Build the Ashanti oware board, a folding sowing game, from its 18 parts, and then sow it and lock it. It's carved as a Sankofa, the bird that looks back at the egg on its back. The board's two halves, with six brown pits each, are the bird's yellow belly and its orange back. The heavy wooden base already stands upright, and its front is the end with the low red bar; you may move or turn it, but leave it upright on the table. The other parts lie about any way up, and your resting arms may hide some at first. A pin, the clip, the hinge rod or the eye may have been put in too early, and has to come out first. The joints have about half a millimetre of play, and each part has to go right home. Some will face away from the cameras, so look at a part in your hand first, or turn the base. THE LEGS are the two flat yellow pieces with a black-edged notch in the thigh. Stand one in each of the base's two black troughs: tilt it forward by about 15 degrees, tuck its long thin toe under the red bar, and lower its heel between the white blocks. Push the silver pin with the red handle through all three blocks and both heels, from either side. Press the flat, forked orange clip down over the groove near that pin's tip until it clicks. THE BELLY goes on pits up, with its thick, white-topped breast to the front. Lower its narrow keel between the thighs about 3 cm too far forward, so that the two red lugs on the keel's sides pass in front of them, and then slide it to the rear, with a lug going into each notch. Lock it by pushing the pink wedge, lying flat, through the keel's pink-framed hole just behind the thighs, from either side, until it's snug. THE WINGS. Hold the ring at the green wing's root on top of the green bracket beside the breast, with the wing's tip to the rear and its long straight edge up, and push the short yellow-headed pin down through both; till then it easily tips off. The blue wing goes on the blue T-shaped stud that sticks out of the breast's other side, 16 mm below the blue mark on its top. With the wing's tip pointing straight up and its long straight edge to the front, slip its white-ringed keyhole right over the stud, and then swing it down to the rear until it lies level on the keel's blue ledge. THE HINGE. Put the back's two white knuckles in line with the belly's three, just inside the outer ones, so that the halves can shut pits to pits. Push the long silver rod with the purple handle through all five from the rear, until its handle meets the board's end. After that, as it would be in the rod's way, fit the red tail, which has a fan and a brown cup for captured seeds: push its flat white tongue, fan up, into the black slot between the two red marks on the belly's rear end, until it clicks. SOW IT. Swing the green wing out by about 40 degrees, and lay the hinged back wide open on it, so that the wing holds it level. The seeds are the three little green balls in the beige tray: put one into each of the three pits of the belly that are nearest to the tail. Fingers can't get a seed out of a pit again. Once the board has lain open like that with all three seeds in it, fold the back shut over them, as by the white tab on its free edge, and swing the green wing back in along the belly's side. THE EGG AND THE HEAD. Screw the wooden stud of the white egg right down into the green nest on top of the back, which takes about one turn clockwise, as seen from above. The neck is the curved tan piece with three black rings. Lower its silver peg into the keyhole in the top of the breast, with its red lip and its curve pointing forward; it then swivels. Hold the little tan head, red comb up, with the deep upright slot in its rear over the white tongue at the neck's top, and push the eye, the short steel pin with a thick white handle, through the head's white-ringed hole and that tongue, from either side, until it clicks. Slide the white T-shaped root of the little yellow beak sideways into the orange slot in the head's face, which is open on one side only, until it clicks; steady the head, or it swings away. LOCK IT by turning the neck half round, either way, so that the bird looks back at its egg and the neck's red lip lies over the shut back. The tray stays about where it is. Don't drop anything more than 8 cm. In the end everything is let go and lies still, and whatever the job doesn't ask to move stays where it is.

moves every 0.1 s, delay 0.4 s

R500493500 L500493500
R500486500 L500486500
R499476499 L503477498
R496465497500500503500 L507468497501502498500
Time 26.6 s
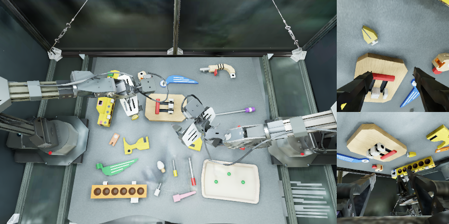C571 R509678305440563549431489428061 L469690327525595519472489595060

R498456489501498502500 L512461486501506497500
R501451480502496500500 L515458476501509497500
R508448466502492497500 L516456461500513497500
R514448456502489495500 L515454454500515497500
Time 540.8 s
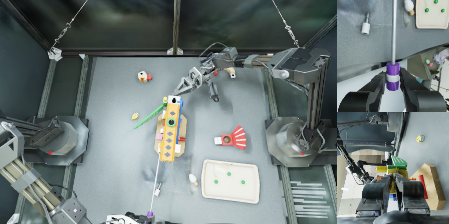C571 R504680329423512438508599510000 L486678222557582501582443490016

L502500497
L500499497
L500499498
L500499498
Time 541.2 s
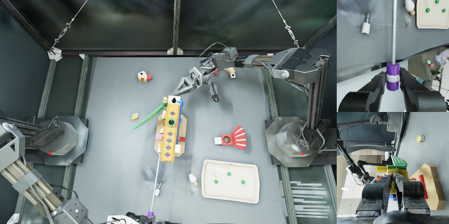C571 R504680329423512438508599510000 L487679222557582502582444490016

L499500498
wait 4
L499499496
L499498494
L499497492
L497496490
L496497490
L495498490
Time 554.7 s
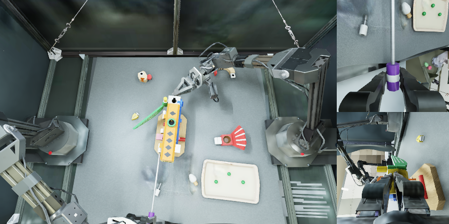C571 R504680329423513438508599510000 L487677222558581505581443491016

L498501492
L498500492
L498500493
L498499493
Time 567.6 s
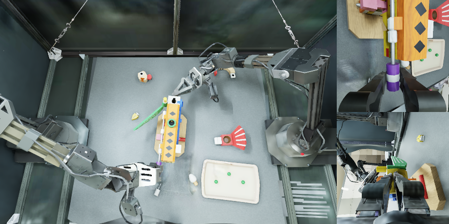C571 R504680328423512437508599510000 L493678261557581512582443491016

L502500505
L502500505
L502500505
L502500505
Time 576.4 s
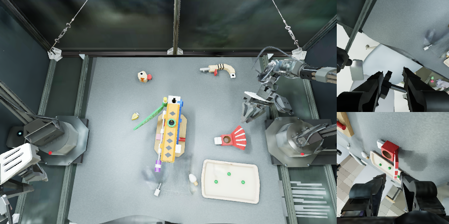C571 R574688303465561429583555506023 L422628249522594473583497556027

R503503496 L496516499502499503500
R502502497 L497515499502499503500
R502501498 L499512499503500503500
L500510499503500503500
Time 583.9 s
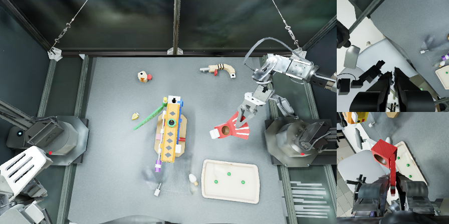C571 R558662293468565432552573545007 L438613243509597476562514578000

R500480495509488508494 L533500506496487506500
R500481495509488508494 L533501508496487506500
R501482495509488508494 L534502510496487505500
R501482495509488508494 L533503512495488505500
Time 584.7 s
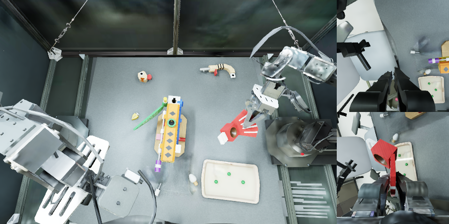C571 R559649290473573437525568569007 L463616246501596471531527591000

R502484495510487508494 L530505521494487504500
R501490497506491505494 L519500513496492502500
R502490497506492505494 L517500514496492501500
R502489498508490506494 L519503517495491502500
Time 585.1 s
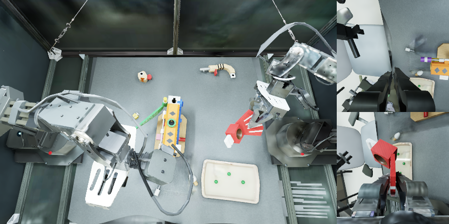C571 R560644289476578442510562578007 L475621253497594466514534593000

R503487497510488507494 L525506523494489503500
R501490497507491505494 L517501518496492502500
R501490497507491505494 L515500518496492501500
R502489498508490505494 L516502519495491501500
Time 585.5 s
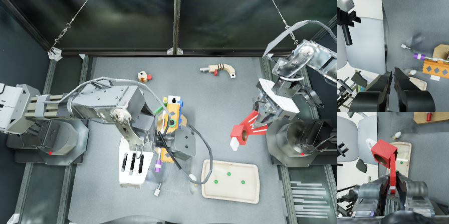C571 R562640288477581446499555583007 L483625258496592462501538592000

R503488497509488506494 L520505525494489502500
R501491498506491505494 L514500520496491501500
R501491499507491505494 L512500520496492500500
R501490499508490506494 L513502521495491501500
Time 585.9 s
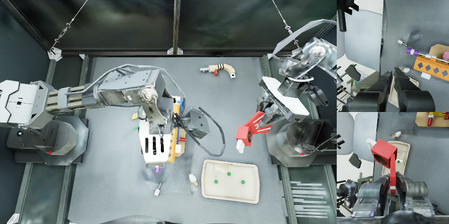C571 R563637287478584451488547587007 L491630265496590457489542590000

R503488498510488506494 L517505526494489501500
R501491499507491505494 L512501521496492500500
R501492499507491504494 L511501521496492500500
R501491500508490505494 L511502522495491500500
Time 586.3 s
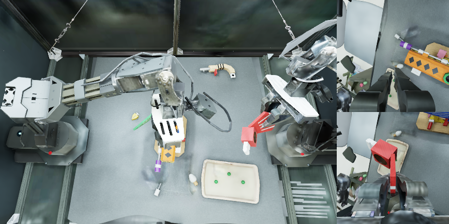C571 R565634287478587456477539589007 L497634273497588452477546586000

R502489499510487506494 L514505528494489501500
R501492499507491504494 L509499522496492500500
R501492500507491504494 L508500522496492499500
R501491501509489504494 L508502523495491499500
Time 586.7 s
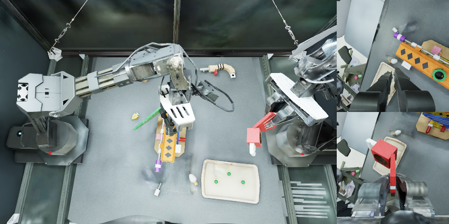C571 R566631286479590461466530589007 L502640282498585447466549580000

R502489501510487505494 L510506528494489500500
R500493500507491504495 L506502522496492500500
R500493501507491504494 L504503522495492501500
R500492502509489505494 L505504523495491500500
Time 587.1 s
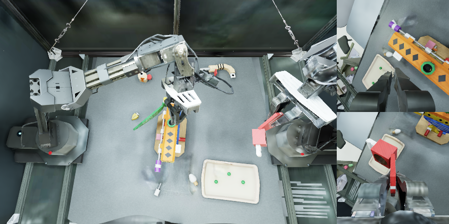C571 R568628286479592467456521587007 L507644291502582443456552573000

R501490502510487505494 L506507529494489501500
R499492501507491504494 L503502523496492500500
R499493501507491503494 L502503523495492500500
R499492502509489504494 L503504524494491500500
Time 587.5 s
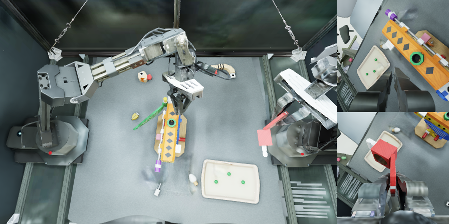C571 R569625286478594473446511583007 L509650300506579439446554564000

R500491503511487504494 L504509528493488500500
R499493502507491503494 L501501522496491499500
R498493502507491503494 L500503522496491499500
R498492504509489504494 L499507523494490500500
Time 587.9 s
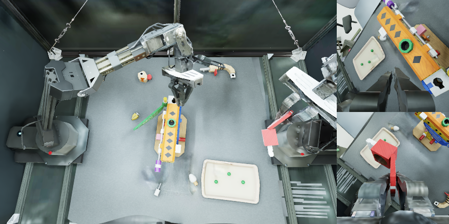C571 R571623287477595479438502578007 L511656310511575435438556554000

R498491503511487504494 L500511525493489501500
R498490504512486504494 L498513530493487501500
R497490505513485504494 L496514529494487501500
R497491504511487503494 L497509521495490500500
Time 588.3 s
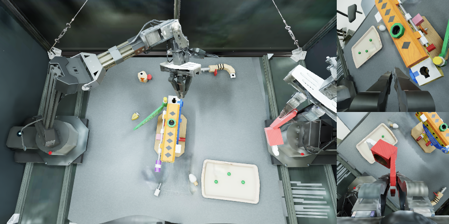C571 R571620288476596485430494571007 L512662319518571432431558543000

R496491505510488503494 L497506515495491499500
R495492505510488503494 L497505509496493499500
R495493505510489503494 L497503506497494499500
R494494504508491502494 L497501505498495499500
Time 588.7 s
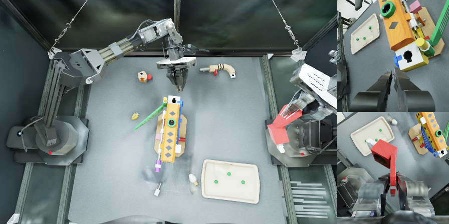C571 R572617289474596494421483558007 L511671330526567430423558527000

R494496502506494502494 L498496502499497498500
R494496502505494502494 L498494499499498498500
R493496502506492501494 L498493497
R492496503507492501494 L498494497500499497500
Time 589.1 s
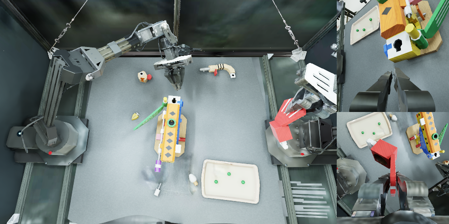C571 R572615290473596500415476547007 L510677333530564430420557518000

R492496503507492501494 L498493497500498497500
R493497503506492501494 L498491497500498497500
R493496503506492502494 L498489497501498497500
R493497503505494501494 L499484498501499496500
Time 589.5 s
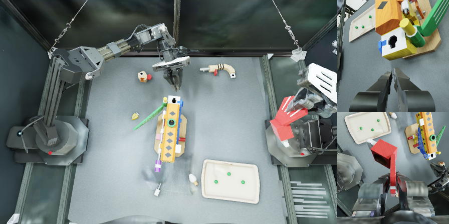C571 R572614290472596503413473541007 L509680333531564430419557515000

R493498502504496501494 L499480499502500496500
R493499501502497501494 L500477499502501496500
R494499500502497501494 L501477499502500496500
R494499500502497501494 L500478500502500496500
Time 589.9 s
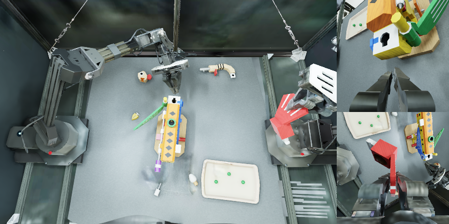C571 R572613291471595506411471535007 L508684332532563429418556512000

R494500501502498500494 L501478499502500496500
R495499501 L501482499501500496500
R497500501 L500490499
L500496499
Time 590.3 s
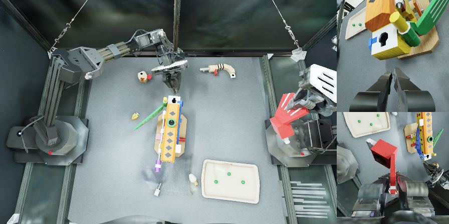C571 R571613291471595507411470533007 L508683332533563430418556513000

hold
hold
hold
R497497501505494501494 L498502497
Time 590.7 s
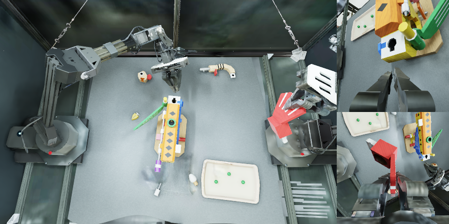C571 R570613291470595508410470532007 L509679332535563430420559513000

R493493503511487501494 L497506494501500501500
R490491503514484501494 L498505495
R488492504515484500494 L499503496
R485493503515484500494 L500502497
R483493503515484500494 L501502498
R481494501515484499494 L501502497
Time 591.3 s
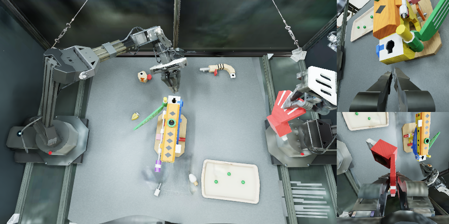C571 R568611292468594514407466517007 L508680331535563431420558513000

R480495500515484499494 L501502497
R479496498516484499494 L501502497
R477496496516485499494 L501502498
R475497494516485499494
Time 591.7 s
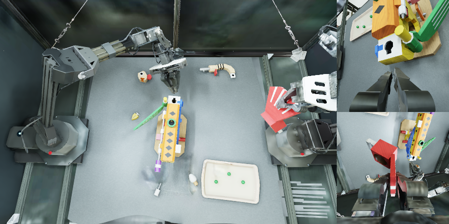C571 R562609292466591524406467491007 L507680331535563431420558513000

R474499492516485498494
R474500490515485498494
R473501488515485498494
R471503486515485498494
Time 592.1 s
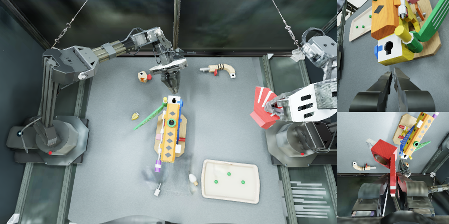C571 R554609291462587533410474466007 L508680331534564431420558513000

R471504484516485498494
R471506481516485498494
R470507480516485499494
R471509478515486499494
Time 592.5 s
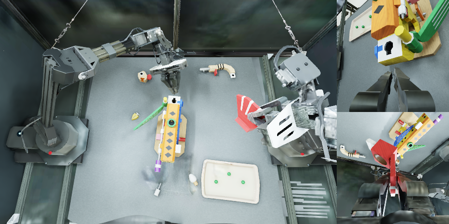C571 R543612285458581542419489442007 L508680331534564431420558513000

R472510477514486498494
R481506484510491499494
R482507484509491500494
R480508483510490500494
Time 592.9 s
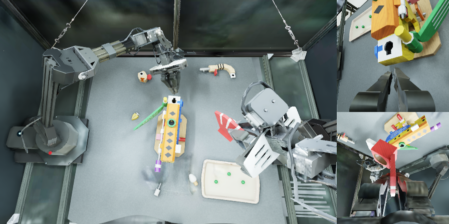C571 R532616277453574548432505427007 L508680331534564431420558513000

R482508483510491500494
R483512481510491499494
R482513480510490500494
R482513480509490499494
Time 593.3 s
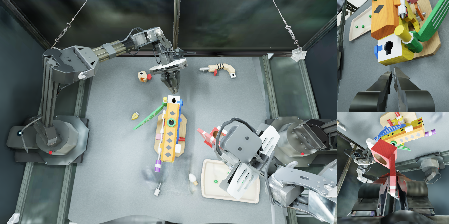C571 R525621270450570550442515420007 L508680331534564431420558513000

R483516480509490499494
R484519481510491499494
R483519479510491500494
R484523478509490499494
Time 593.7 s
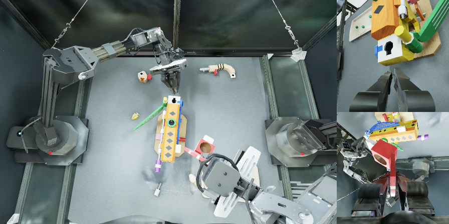C571 R518627262445566551453527416007 L508680331534564431420558514000

R485524480508490499494
R486525482508491498494
R491514490506495500494
R492515492505495500494
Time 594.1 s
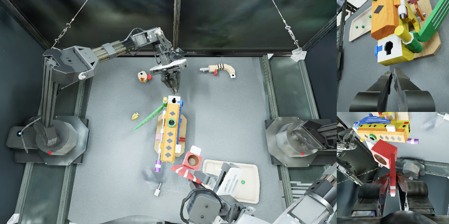C571 R511637253441562552465538414007 L508680331534564431420558513000

R490520490505494500494
R488526487506493499494
R493515492504495500494
R493516494503496500494
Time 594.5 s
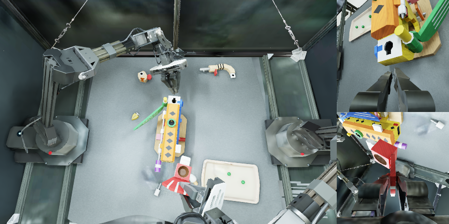C571 R507646247438560551475546415007 L508680331534564431420558514000

R491521495503496499494
R490523495503496499494
R490525497503496499494
R490522499502497500494
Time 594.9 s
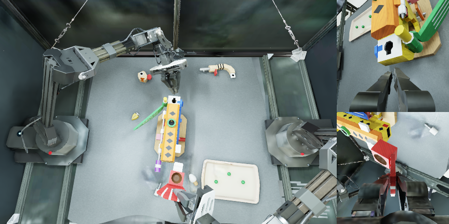C571 R503657242436559549484552416007 L508680331534564431420558514000

R492517502
R493512506500500501494
R493509508
R494507509
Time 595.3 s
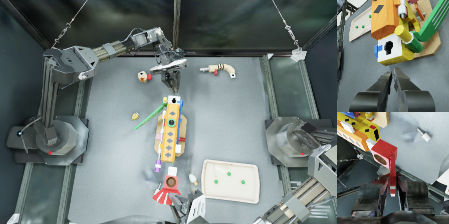C571 R499667239435559548491556418007 L508680331534564431420558514000

R495502510498502502494
R496499511498501502494
R497498512
R497497513499502502494
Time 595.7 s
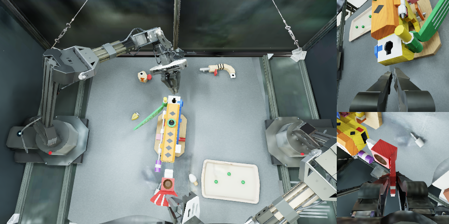C571 R497675238435559547493557418007 L508680331534564431420558514000

R498495511499503502494
R499493513498503502494
R500491515498503503494
R500489515498502503494
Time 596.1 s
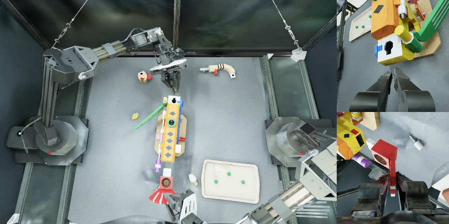C571 R496678240434560546495557418007 L508680331534564431420558514000

R500487512498502503494
R499483510498503504494
R499481508498503504494
R499481507497502504494
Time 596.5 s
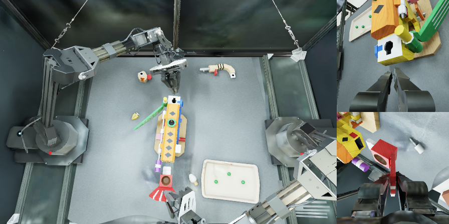C571 R496680241435560546495558418007 L508680331534564431420558514000

R499482507498502504494
R499481507498502504494
R500485506498502503494
R500492505
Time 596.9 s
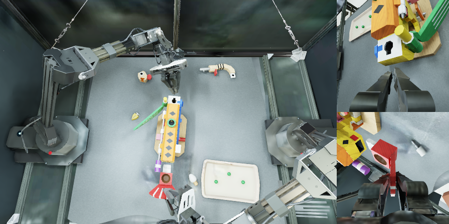C571 R496681242436560547495558419007 L508680331534564431420558514000

R500496503
R500498501
hold
hold
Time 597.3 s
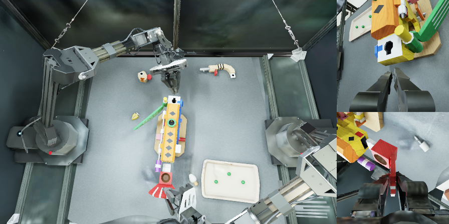C571 R496676244434559547492556417007 L508680331534564431420558514000

hold
R501500498
R502499497499500501494
R502499498
R501499497
R501500497
R501501497
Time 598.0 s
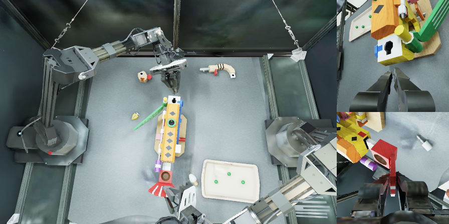C571 R496676244434559547491555417007 L508680331534564431420558514000

R501500496
R501501496
R501501496
R500501498
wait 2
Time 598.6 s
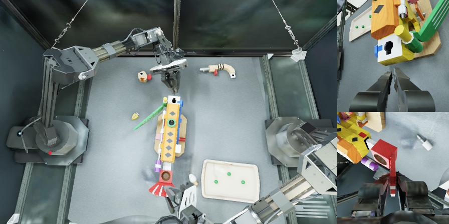C571 R496676244434559547490555417007 L508680331534564431420558514000

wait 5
R500499501499500500494 L499500496
R500500503499500499494 L499500492
R500499507499501499494 L498500491
R500499510499501498494 L498497490
R499498509 L499494492
R500499510501500500494 L499493495
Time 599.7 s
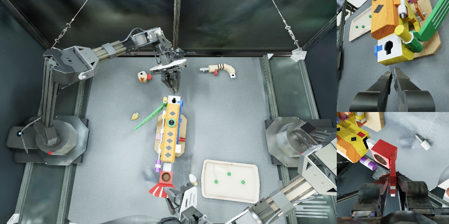C571 R496676243434559546491555417007 L508681331534564431419558513000

R502499509502499502494 L500494497
R502499508501499501494 L499493498
R500499509499500499494 L499493498
R499500509500502499494 L499494498
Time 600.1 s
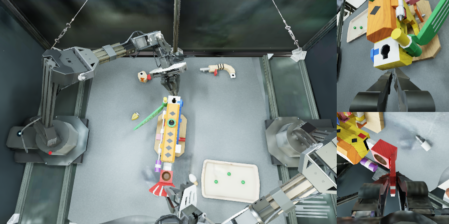C571 R496676245435560546491554416007 L507682329534564431419557513000

R500500508 L500494497
R499501507 L500497498
R499501507 L500499499
R499500506
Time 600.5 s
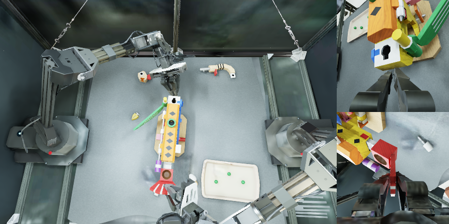C571 R497676246434560545492554416007 L507681328534564431419558513000

R499500505
R499500504
hold
hold
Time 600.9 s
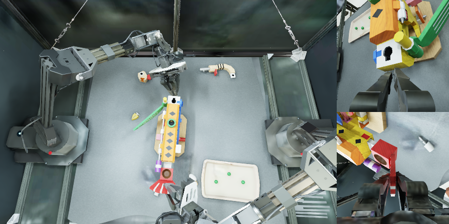C571 R497676247434560546491554416007 L507681328535564431420558513000

hold
hold
hold
hold
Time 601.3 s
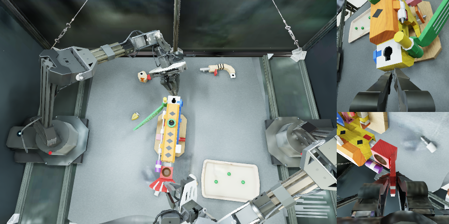C571 R497676248434560546491554417007 L507680328535564431420558513000

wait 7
R500500500
R501500501499498500494
R501500502500499501494
R501500504501501503494
R502500507501501503494
R504500508501499502494
R503501508
R501499509500500499494
R500499513499502497494
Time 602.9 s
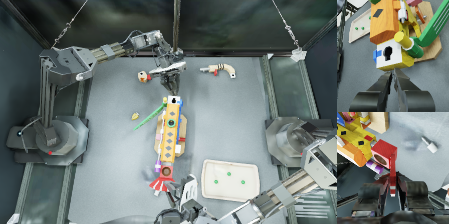C571 R497676248433558546490555417007 L507680328535564431420558513000

R500499513499503499494
R499499514500504502494
R499500514500503501494
R500500515
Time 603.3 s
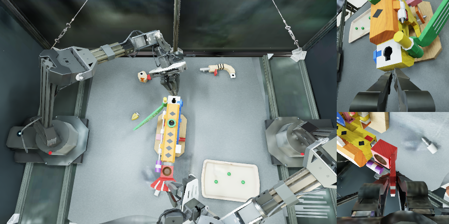C571 R498676248432559545493555417007 L507680328535564431420558513000

R500499514
R500500513
R500500512
R500500512
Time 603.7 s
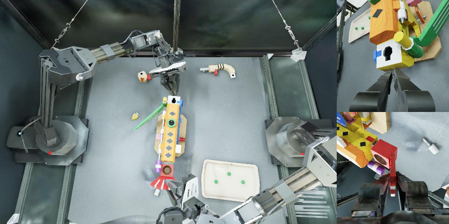C571 R497676250432558545492555417007 L507680328535564431420558513000

R499499511
R500500510
R499500508
R500500505
